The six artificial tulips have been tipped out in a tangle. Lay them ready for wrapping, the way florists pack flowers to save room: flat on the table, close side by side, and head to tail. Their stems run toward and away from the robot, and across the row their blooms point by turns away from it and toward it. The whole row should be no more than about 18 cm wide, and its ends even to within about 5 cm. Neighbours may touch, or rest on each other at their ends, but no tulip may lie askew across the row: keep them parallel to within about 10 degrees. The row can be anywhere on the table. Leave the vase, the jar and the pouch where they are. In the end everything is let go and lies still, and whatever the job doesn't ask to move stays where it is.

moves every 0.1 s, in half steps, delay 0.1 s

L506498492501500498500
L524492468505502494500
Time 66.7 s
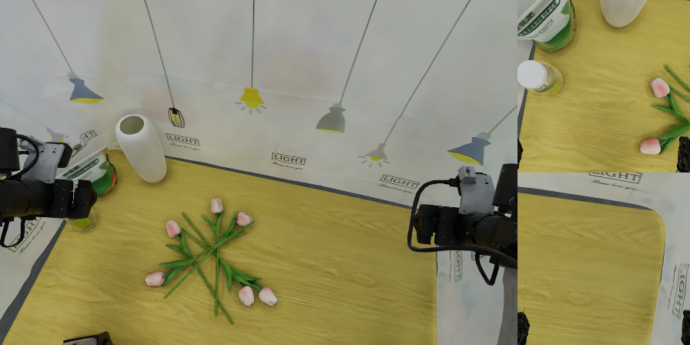C560 R588646308505589546600500490094 L410648321503589546600500493094

L546488434511502488500
L568482396517504480500
L587476370524508470500
L588486359523508465500
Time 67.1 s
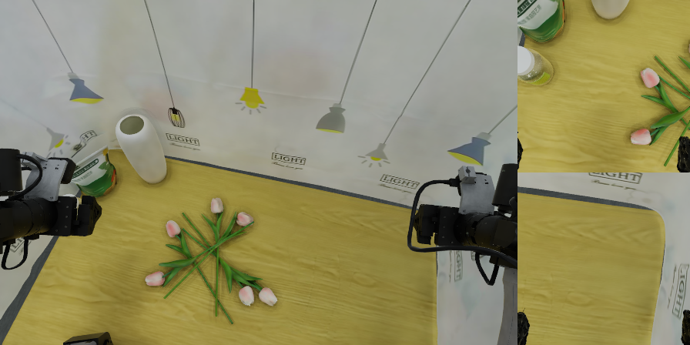C560 R588646308505589546600500490094 L414649314505588548600498493094

L584506361518510461500
L573524373510510463500
L558530396503510465500
L543522427500508473500
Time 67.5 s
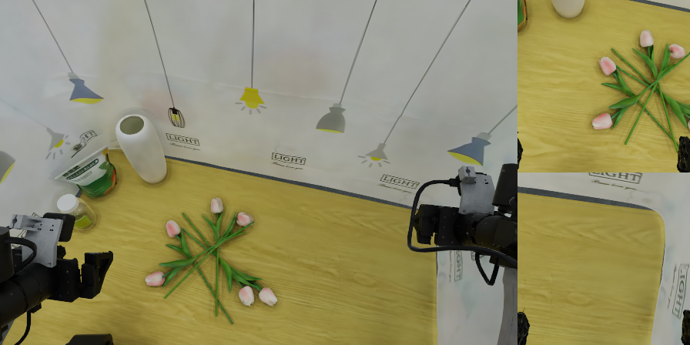C560 R588646308505589546600500490094 L426647290521576562598484486094

L528516461496506482500
L520508480495504486500
L516504485497504490500
L513504485496502492500
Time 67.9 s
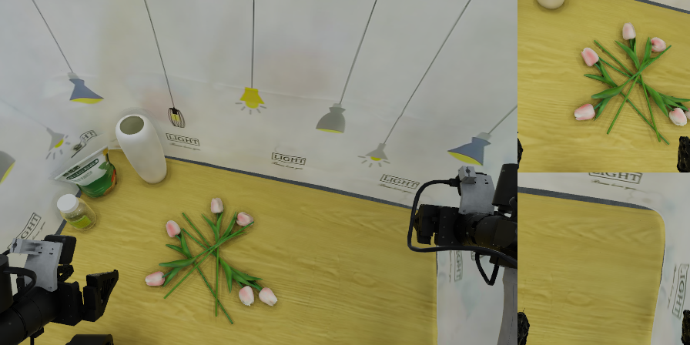C560 R588646308505589546600500490094 L429649285527574562596478484094

L512504487498502493500
L508504489499502494500
L503504490
L503502492
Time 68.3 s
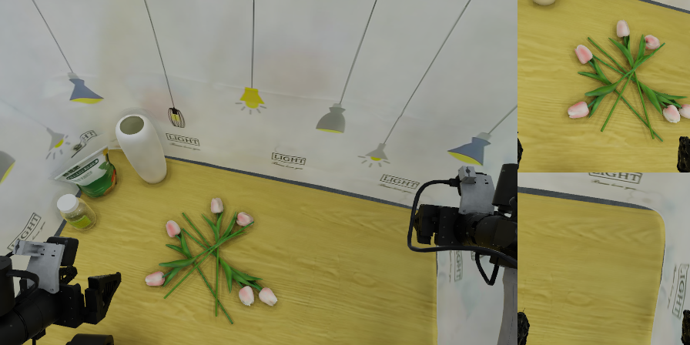C560 R588646308505589546600500490094 L431650284530574561595475483094

L504500495
hold
L503498502497502500500
L507490515493506502500
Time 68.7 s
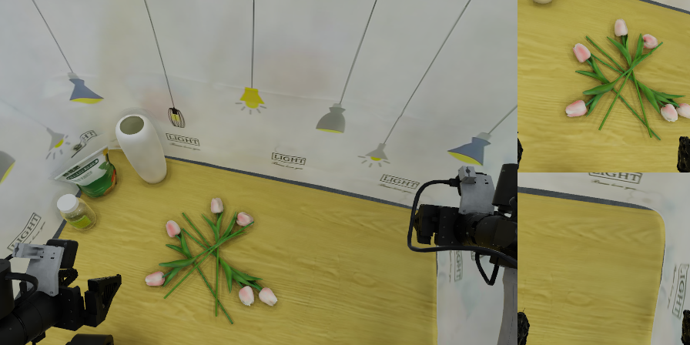C560 R588646308505589546600500490094 L431650283530573561595475483094

L514478535490512507500
L525466558485518511500
L537460582485522517500
L549466593485522521500
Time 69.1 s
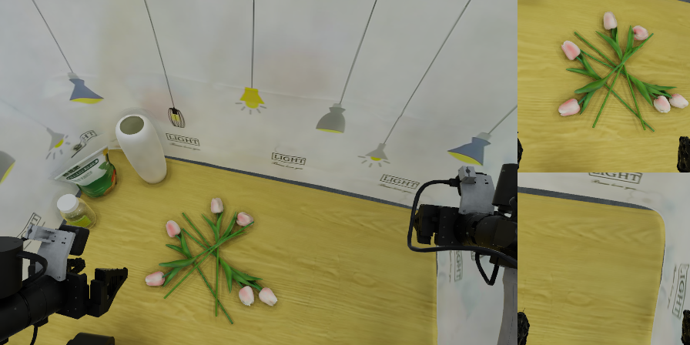C560 R588646308505589546600500490094 L435647288535578552593475475094

L564476596486522527500
L578486594489522529500
L585496584492520529500
L583508570494516528500
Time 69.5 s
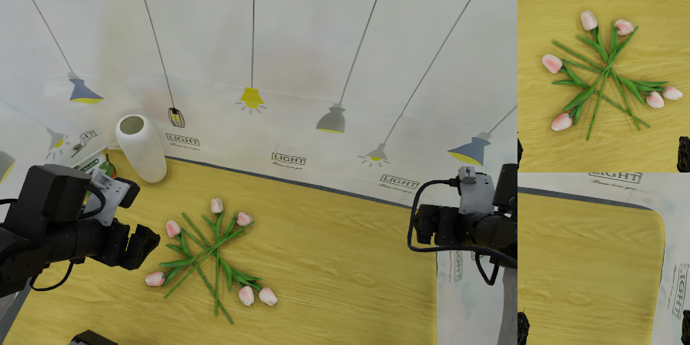C560 R588646308505589546600500490094 L449645303535587535590480461094

L567506551500512524500
L541502535503506520500
L514500522505498514500
L495498514505494511500
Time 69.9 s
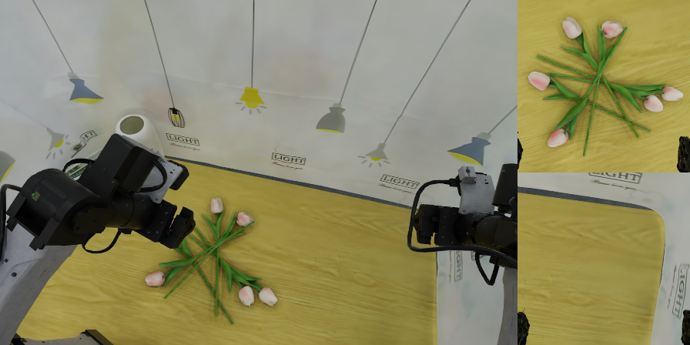C560 R588646308505589546600500490094 L462647310530591529587487452094

L492496511504494508500
L493494510505496506500
L496494509504496505500
L496494509504496505500
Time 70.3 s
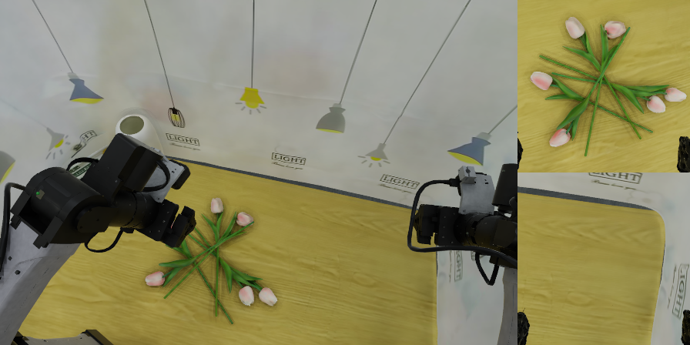C560 R588646308505589546600500490094 L461647310529591530587488453094

L497496508504498505500
L498500506
L499504504
hold
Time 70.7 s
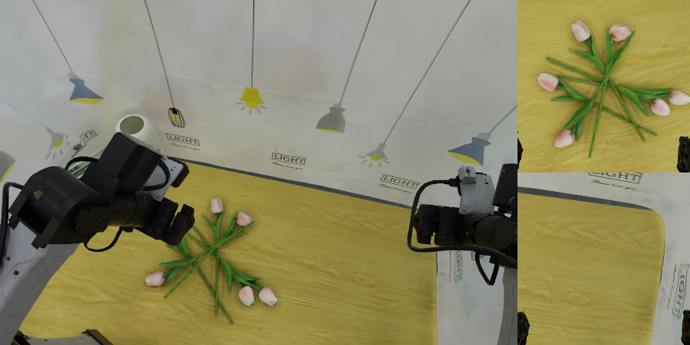C560 R588646308505589546600500490094 L461646311526591532588491454094

hold
hold
hold
R474512501496506502493 L474506501502494501500
R448522500493510502493 L450512503502488501500
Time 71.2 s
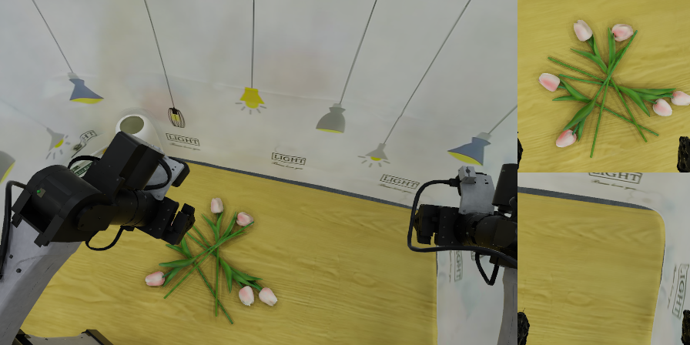C560 R588646308505589546600500490093 L461646312526591532588491454094

R428532500492514504489 L426518506503484502500
R431530497492522504493 L414516506507482500500
R440524498496530502489 L416510506512484501500
R441520499499532502492 L423508508514486501500
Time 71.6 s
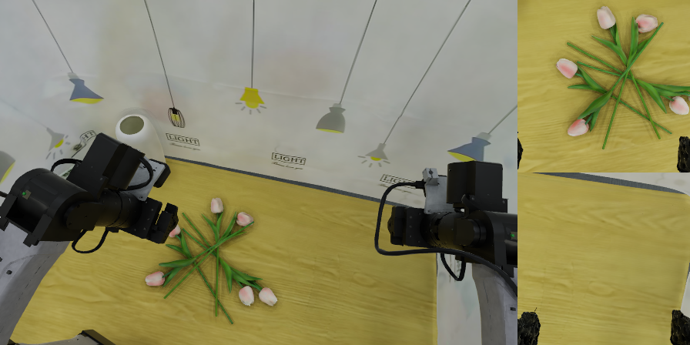C560 R575653308502592538600502490079 L450650312520593532593493464094

R441524499498534503490 L426510513514486501500
R442526502498534503493 L424514516514486501500
R442530505496534502490 L425512517514488501500
R440534508493534502494 L427512519514488501500
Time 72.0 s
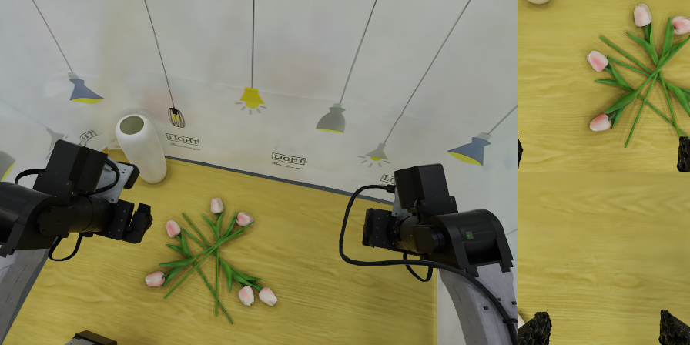C560 R564656307502594535598504483068 L438652312515592535596495473094

R440538508493534502492 L428510517514490501500
R440538508493534502494 L431512517514490501500
R438538507495534504491 L432512515516492499500
R437538508495532504494 L435512514516492499500
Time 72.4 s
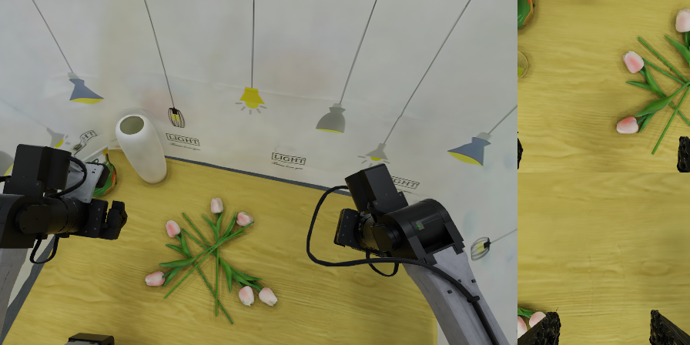C560 R550662307503595530596506472055 L423655314507592539599499486094

R435538507495532504493 L434512516516492499500
R435536507495530504495 L435512517517492500500
R434534509495530504493 L461506516516498499500
R431532509496530505500 L485498514514504498500
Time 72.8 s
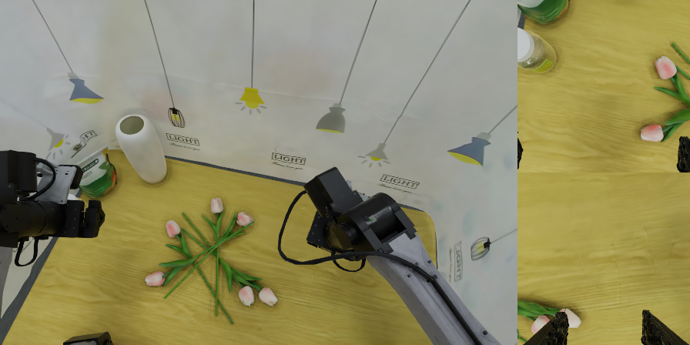C560 R539668307503597525593507463047 L411658315502591540600500496094

R429528510497530508494 L503492512514508498500
R426524510499528509500 L506494509512508497500
R423522511499528509495 L506494509512506497500
R420524508497528510500 L506494509512506497500
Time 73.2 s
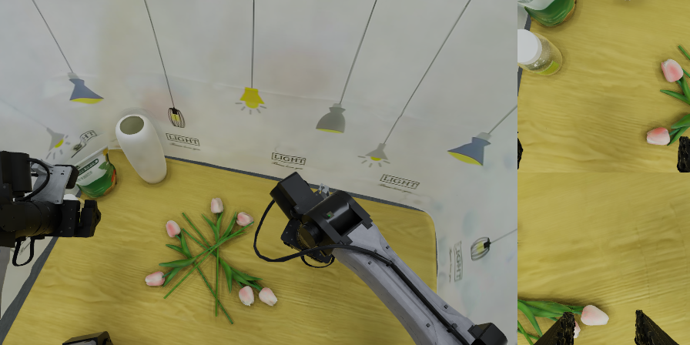C560 R526675308504598520587507452039 L409659315501591542600501496094

R418526507496528512500 L504494505510504497500
R418528504495526514500 L502496504507502498500
R416528503495526514495
R414528502493526512495
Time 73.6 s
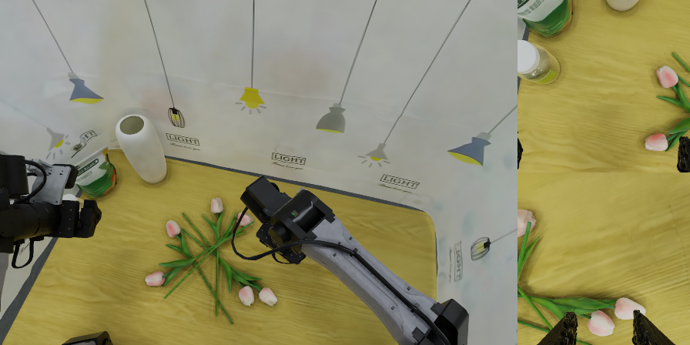C560 R516679309502598518582509444036 L410658316503589546600500494094

R413530501492524514500
R414532499492524514500
R415532498492524514500
R415532498493524512500
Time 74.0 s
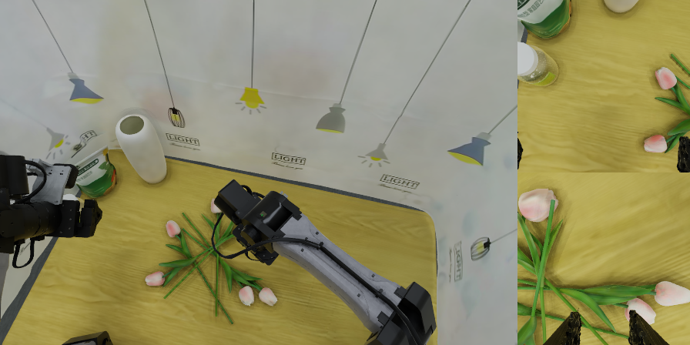C560 R501685310497599516575513435032 L410658316504588547600499493094

R414532499493524512500
R415534498492524514500
R415534498492526514500
R415534498491524513500
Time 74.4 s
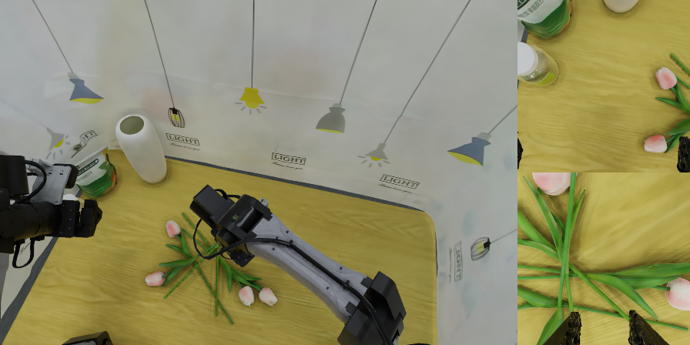C560 R488691310493599515568516428032 L410658316504588547600499493094

R418532497492524511500
R429530495493520510500
R443528493492518507500
R464518491494514505500
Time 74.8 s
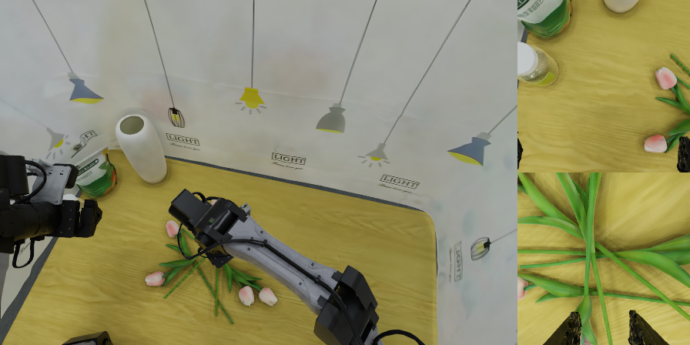C560 R476695311488598514560518422032 L410658316504588546600499493094

R470516493495512504500
R473516493495510504500
R470518493495508504500
R473520493493508502500
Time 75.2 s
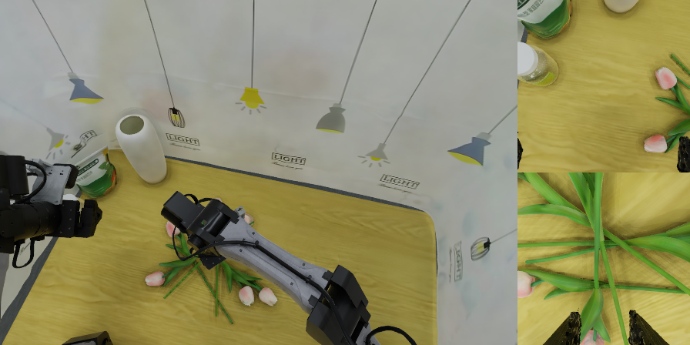C560 R472697311487598514555519419032 L410658316504588546600499493094

R475518494494506501500
R475516494494506501500
R477516491494506501500
R481518489494506501500
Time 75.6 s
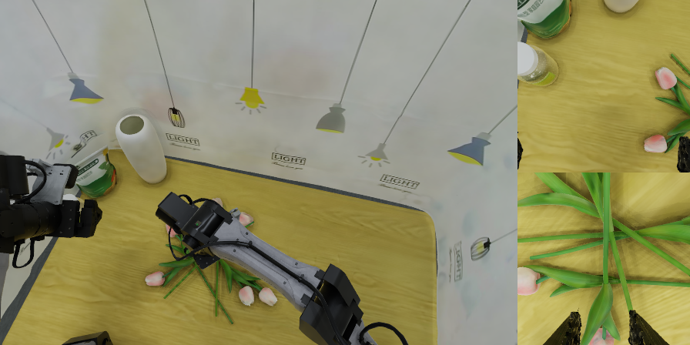C560 R468698311485598515552520417032 L410658316504588546600499493094

R485516489493504500500
R490514490494502498500
R493512492
R497512490
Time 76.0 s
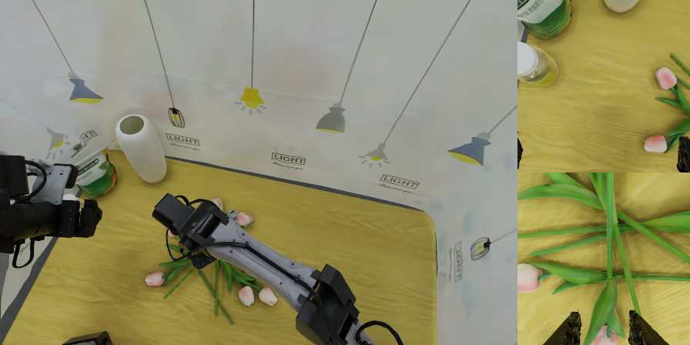C560 R466699311484598514551521416032 L410658316504588546600499493094

R497512490
R497512490
R498512489
R501508491
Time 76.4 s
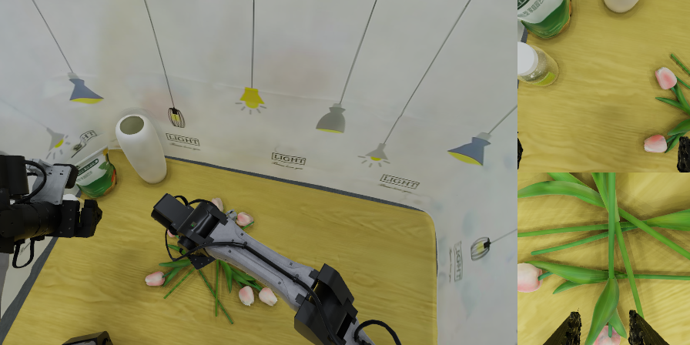C560 R466699311484598514551521416032 L410658316504588546600499493094

R506504492
R506500495
R505500496
R504500498
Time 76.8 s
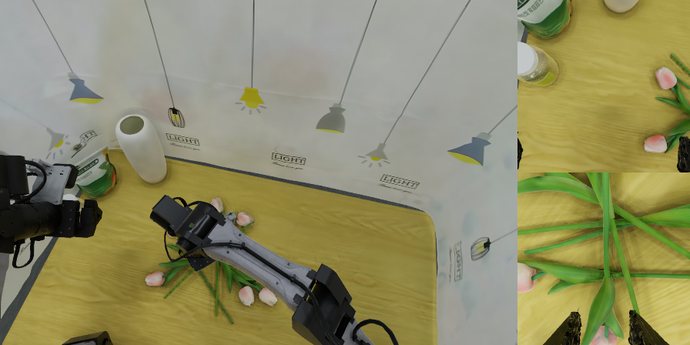C560 R465700310485598513551519416032 L410658316504588546600499493094

hold
hold
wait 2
R492526507498500499495
R482552514496498495495
